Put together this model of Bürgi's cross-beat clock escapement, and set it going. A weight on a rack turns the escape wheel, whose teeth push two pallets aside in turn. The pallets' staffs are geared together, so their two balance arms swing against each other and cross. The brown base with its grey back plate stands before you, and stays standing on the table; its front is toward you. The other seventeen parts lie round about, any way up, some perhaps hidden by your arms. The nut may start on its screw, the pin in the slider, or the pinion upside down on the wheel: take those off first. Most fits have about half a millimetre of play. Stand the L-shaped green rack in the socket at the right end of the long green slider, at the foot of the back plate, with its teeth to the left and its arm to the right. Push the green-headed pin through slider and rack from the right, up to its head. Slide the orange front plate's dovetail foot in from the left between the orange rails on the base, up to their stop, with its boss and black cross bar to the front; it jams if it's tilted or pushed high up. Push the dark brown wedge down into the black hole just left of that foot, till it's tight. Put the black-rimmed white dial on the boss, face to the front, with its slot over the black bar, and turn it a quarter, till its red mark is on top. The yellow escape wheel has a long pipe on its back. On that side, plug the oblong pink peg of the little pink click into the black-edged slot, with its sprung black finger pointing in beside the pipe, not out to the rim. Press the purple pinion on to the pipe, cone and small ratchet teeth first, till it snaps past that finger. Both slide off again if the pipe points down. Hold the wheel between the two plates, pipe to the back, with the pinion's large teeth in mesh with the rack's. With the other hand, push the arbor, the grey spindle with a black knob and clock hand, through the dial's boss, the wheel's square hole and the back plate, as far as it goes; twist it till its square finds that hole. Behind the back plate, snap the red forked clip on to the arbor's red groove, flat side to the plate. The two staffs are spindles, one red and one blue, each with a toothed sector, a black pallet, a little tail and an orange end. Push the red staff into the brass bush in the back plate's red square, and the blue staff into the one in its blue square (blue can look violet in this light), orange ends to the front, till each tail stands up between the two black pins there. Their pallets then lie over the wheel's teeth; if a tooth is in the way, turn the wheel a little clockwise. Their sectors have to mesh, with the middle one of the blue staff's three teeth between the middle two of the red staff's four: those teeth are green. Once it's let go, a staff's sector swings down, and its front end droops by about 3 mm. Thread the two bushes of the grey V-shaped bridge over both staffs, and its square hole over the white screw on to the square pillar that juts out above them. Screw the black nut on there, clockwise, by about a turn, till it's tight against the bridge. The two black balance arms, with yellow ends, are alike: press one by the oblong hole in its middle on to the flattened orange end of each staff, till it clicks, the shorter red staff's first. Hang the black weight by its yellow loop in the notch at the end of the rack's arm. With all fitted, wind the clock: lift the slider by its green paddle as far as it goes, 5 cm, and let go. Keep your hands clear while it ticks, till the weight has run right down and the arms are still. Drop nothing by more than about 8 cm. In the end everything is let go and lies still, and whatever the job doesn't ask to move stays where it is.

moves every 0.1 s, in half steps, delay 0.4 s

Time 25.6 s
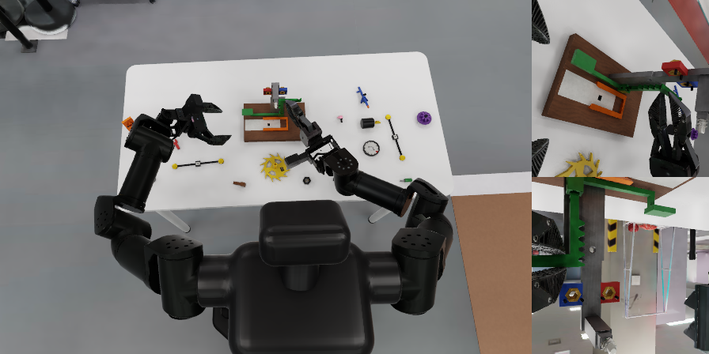C572 R514780407448503585497400501015e602740297 L468789390576559527535498406095e407733288

hold
hold
hold
R501502502
R501504502
R500506500
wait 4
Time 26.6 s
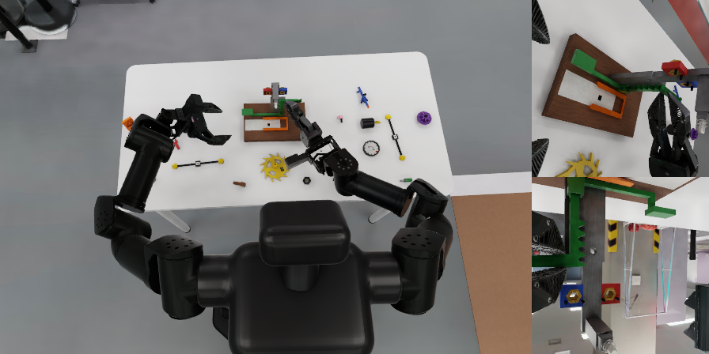C572 R515781407448503586497400501015e602740297 L468789390576559527535498406095e407733288

R500492500
R500482500
R501482502
R502490503
R502494503
R502496503
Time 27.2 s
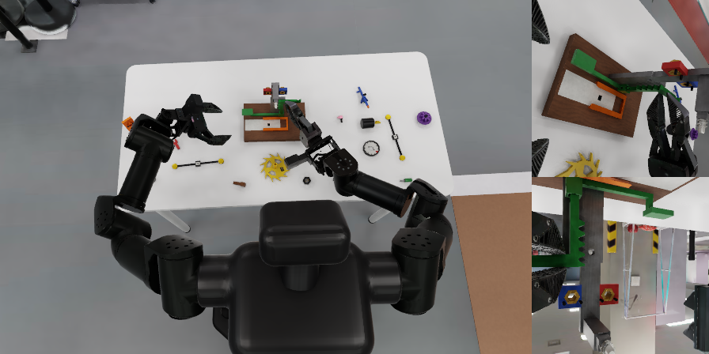C572 R514781407448503585497400502015e602740297 L468789390576559527535498406095e407733288

R502496503
R502496503
R502496503
R502498503
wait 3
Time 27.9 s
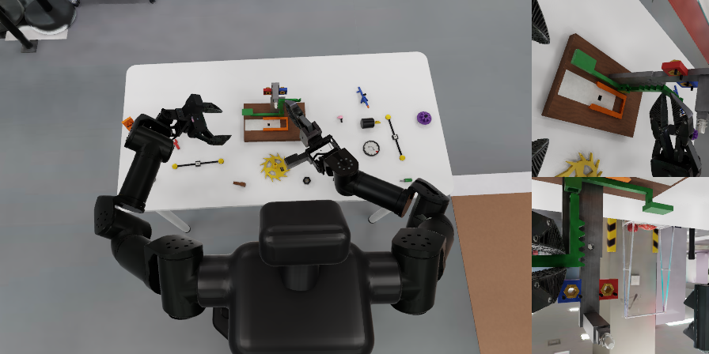C572 R514779407448503585497400501015e603740296 L468789390576559527535498406095e407733288

R501504502
R501508502
R498506501
R496504501
R494504499
R496502498
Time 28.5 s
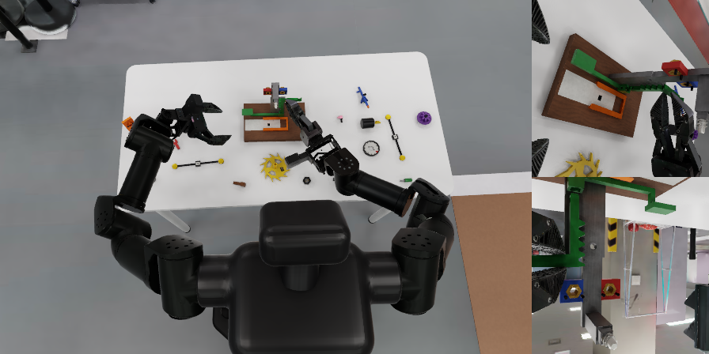C572 R515780408448503586496400501015e602740297 L468789390576559527535498406095e407733288

R495500497
R496502495
R496502495
R499502496
